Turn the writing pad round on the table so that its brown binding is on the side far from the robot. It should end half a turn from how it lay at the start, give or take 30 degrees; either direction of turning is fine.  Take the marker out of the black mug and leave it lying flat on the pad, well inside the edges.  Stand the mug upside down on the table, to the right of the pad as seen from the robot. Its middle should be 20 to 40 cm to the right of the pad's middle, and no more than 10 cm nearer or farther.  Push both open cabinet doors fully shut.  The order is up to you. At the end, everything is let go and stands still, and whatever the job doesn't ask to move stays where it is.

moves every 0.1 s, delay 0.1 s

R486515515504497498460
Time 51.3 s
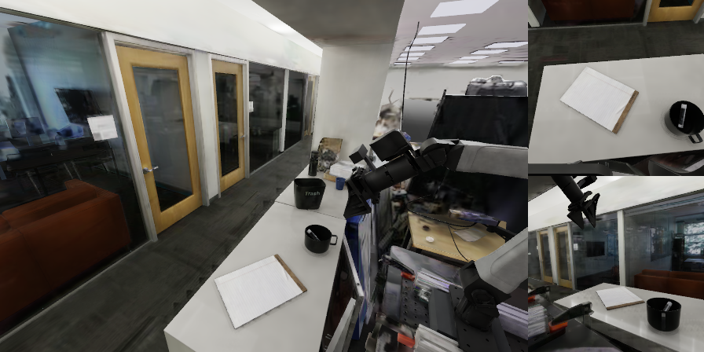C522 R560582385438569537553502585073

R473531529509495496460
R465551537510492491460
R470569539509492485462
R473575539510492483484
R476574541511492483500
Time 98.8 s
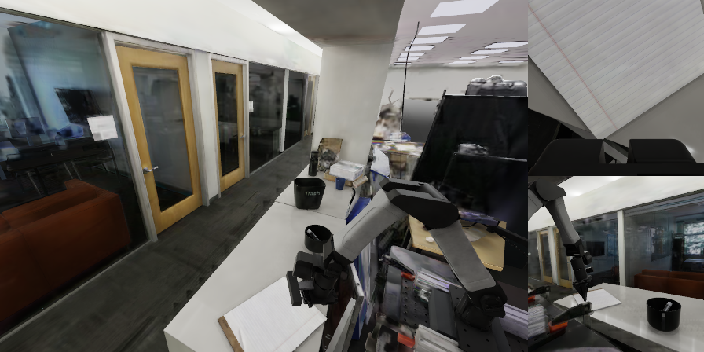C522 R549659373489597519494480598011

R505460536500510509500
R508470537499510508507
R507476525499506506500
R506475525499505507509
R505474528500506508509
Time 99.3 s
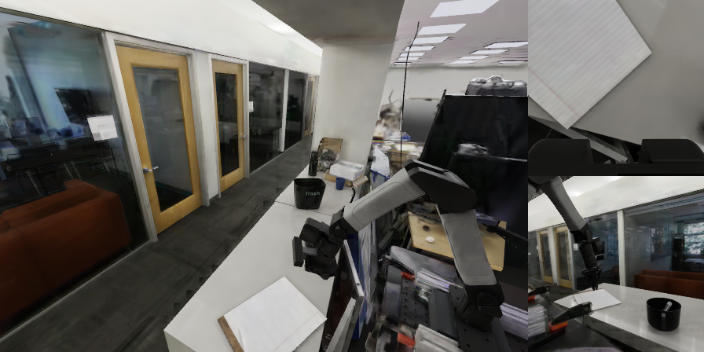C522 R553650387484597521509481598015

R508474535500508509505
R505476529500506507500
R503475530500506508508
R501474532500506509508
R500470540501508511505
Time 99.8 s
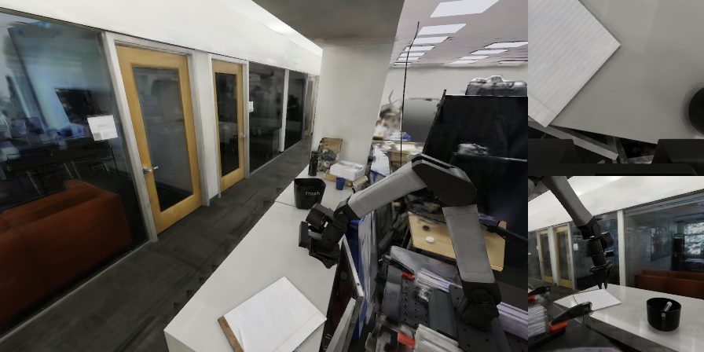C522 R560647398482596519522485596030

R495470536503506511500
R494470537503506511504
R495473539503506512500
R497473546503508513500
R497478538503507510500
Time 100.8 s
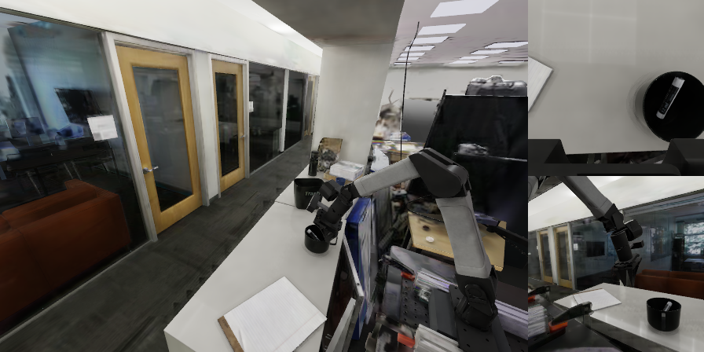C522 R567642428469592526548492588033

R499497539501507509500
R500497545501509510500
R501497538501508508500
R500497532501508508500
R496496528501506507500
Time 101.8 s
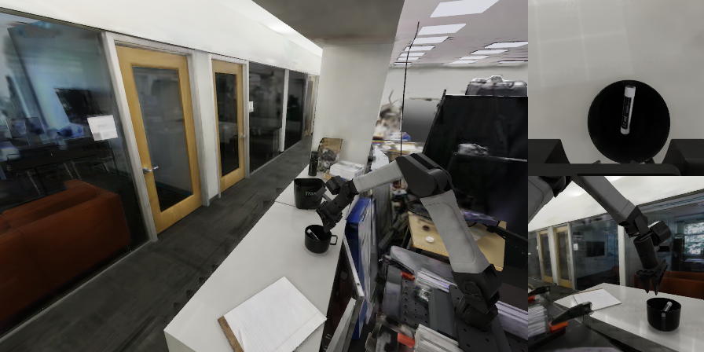C522 R572647447462588529561500579033

R496497518501504504500
R496497518501504504500
R496497517502504504500
R496497515502503503500
R496495512502503503500
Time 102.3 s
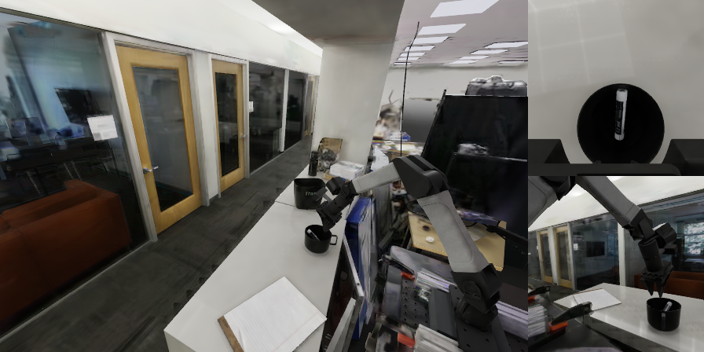C522 R573649450461587530563502577033

R495495510502502502500
R495495509502502502500
R495497508
R500500500500500500500
R500500500
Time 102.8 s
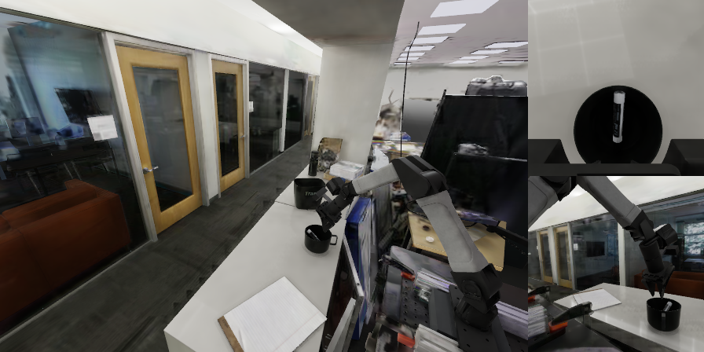C522 R573650451460586531564502577033

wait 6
R491503509500501500500
R482507518499503499500
R475513524499504499500
R474515525501505499500
R477519518502503499500
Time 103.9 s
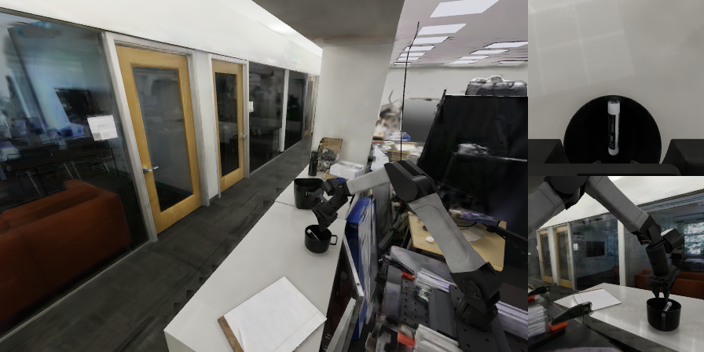C522 R569655457462587530566503575033

R481520511
R486519507
R489510507
R489506508503501501500
R487503509504501501500
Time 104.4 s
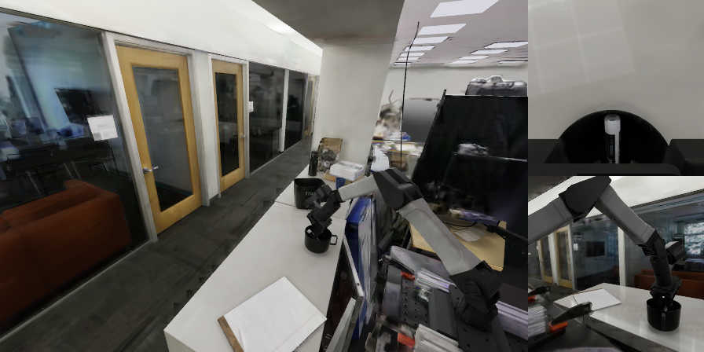C522 R567665458464589528567504574033

R487503509504501501500
R488505507
R488505506
R488504507
R488503507
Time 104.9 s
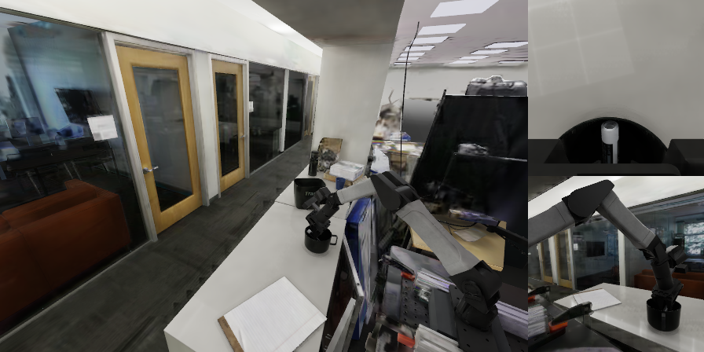C522 R566668460463588529567504574033

R488502507503501501500
R489499506503500500500
R489497505503500500500
R489495505503500500500
R490495505503500500500
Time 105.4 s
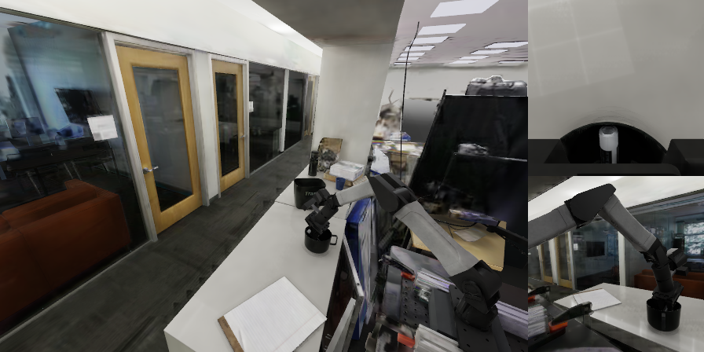C522 R565670460463588529567504574033

R490496504
R491497503
R492497502
R495498502
R499499502
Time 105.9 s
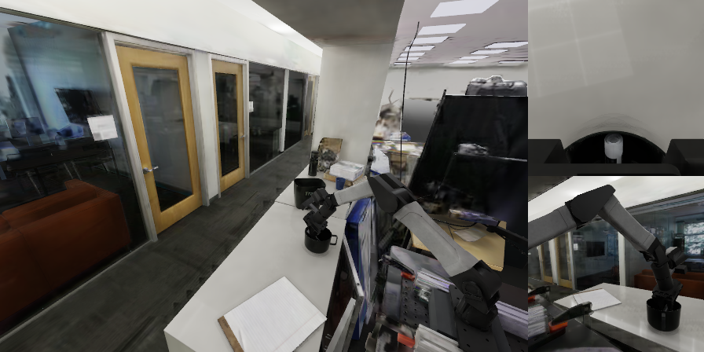C522 R562669461463588531566502575033

R501500502
hold
hold
hold
hold
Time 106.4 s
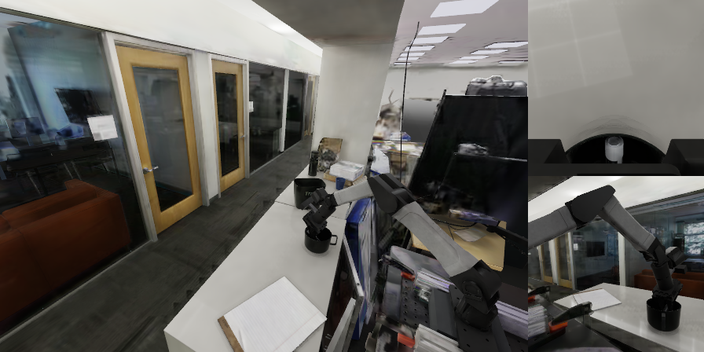C522 R563669461464588531567502574033

hold
R501500501500500501473
R501500501500500501473
R500500500500500500486
R500500499500500500493
R500500499500500500493
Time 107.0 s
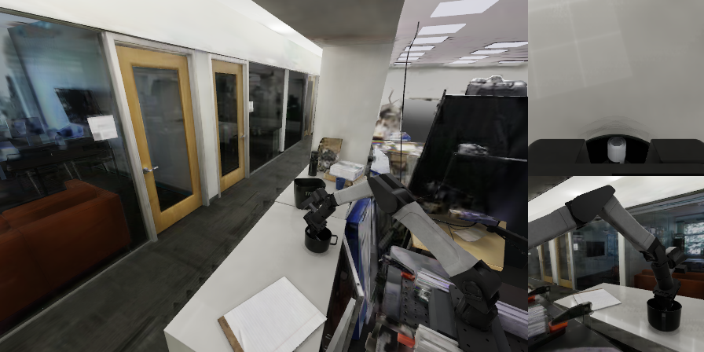C522 R562669461463587531567502574014

R501500499500500500493
R500486500504500505490
R499472501507500509490
R500454497508500512490
R500436498509500514490
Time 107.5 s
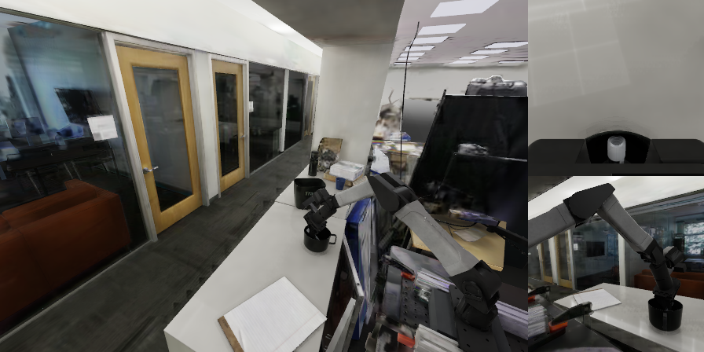C522 R561667461458583537567501575014

R499423503508500511490
R499416506505500508490
R497417498495502497490
R494419491487504487490
R479434482490511490490
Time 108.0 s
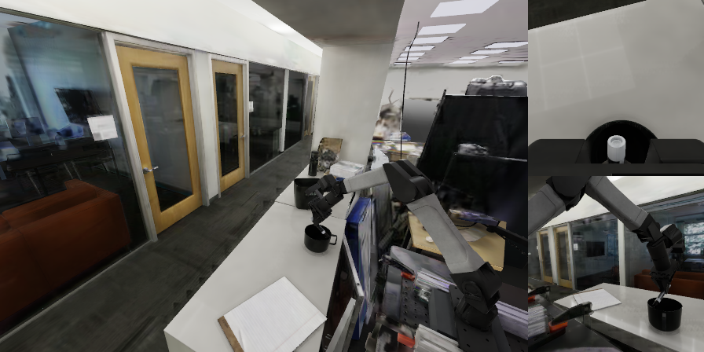C522 R564642457462588528569507572014

R463461471496517495490
R462497443490522495490
R467506431486526495490
R470502434488529497490
R474495438489531497490
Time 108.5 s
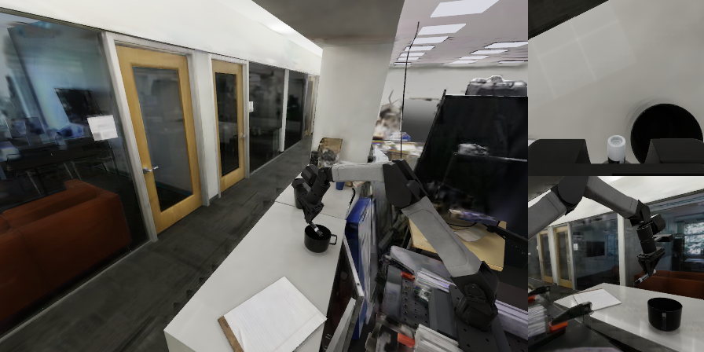C522 R547638439474593525583508556014

R473489441491532498490
R469488442492532499490
R468496442492531500490
R468504444492531500490
R470515446491531499490
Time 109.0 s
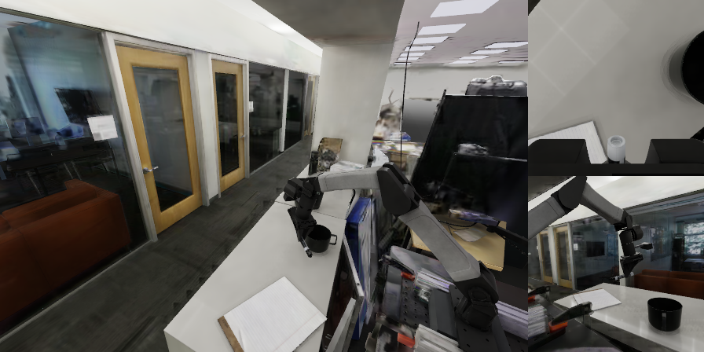C522 R534639415486597519597509523014

R473527445490531497490
R474537445489530496490
R473539444488530496490
R471535445489529497490
R468531446489529499490
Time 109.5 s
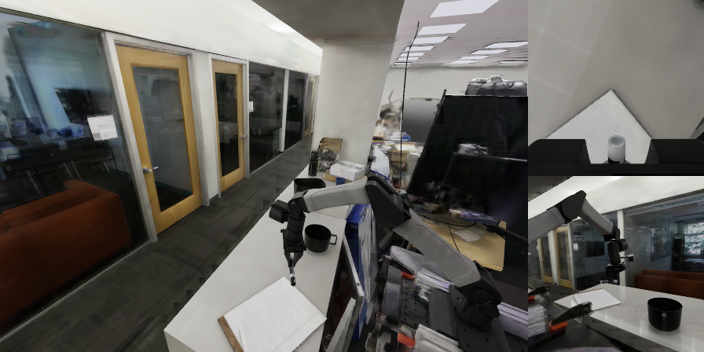C522 R523654393498600509599503489014

R468534449490526500490
R470539452490524500490
R479537464493517500490
R485532477495511501490
R489523486497507501490
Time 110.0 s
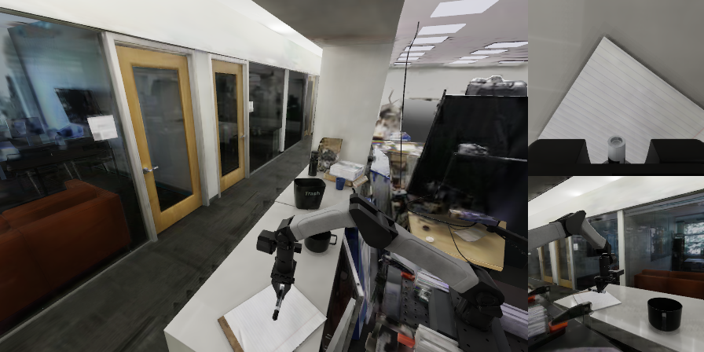C522 R514671376502600501594499465014

R490519491498504501490
R491515491
R492512489
R494506490
R494501492
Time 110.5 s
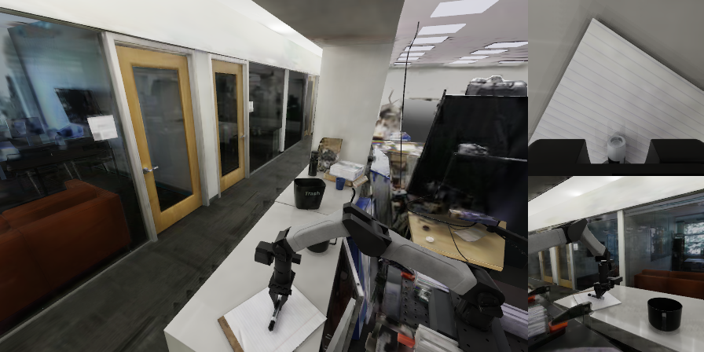C522 R513678375502600500592498461014

R494498494
R495498494
R496498494
R497499495
R498499496
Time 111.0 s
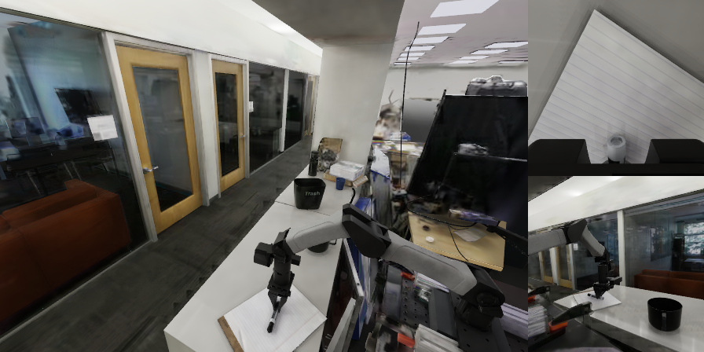C522 R512678374501600500592499462014

R499499499
hold
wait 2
R500500501500500500514
R500500501500500500513
R500500501500500500512
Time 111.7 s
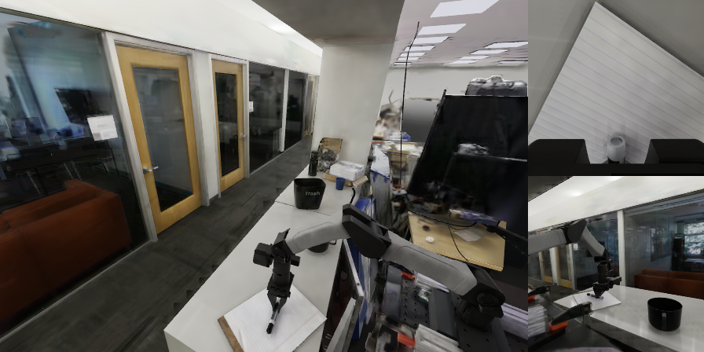C522 R511678373500600499592499462030

hold
hold
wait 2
R502476501500501500507
R503451501500501500507
R510433514501509501507
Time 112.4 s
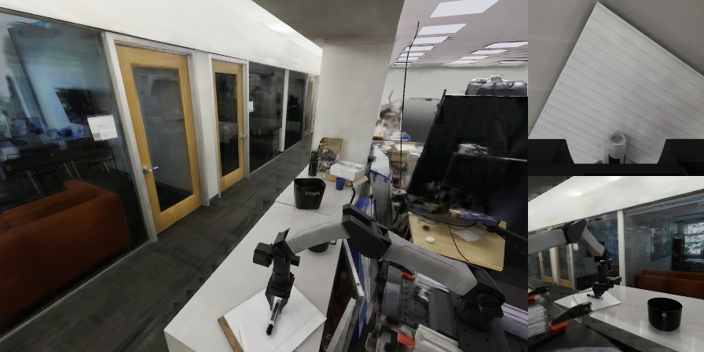C522 R513677373503600498592496462034

R513418529502517504500
R521421545503526505500
R533434557502533503500
R544450560501537501505
R548458556500537499505
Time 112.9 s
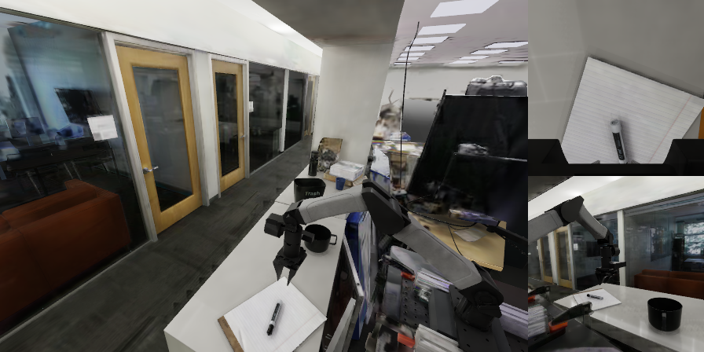C522 R521652388499600500577501436037

R548463554500535499500
R546465555501533500500
R548472558501529501500
R551479558501526500500
R553485557500523500500
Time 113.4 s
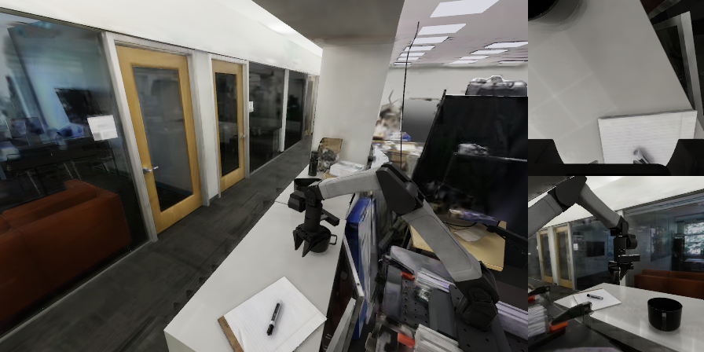C522 R538644413499600500544500410038

R552487555500521500500
R550487555501520500500
R547486557502520501500
R545489560502520501500
R548497558500520500500
